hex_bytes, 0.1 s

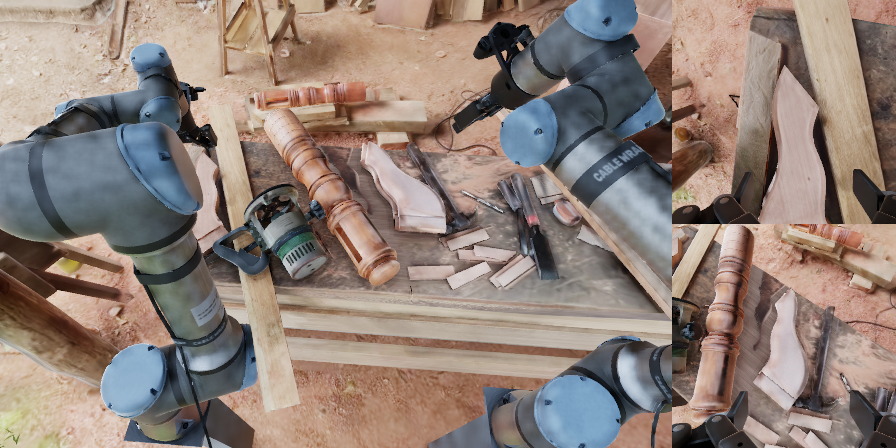R 281 549 625, -23 91 36, 84 0 54, 88. L -375 803 763, 0 100 6, 100 -1 8, 87. Camera 940, 1 83 56, 100 -1 0

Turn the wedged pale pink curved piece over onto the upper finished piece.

80080080080080080000081E7FE8267FF7EE7EF007
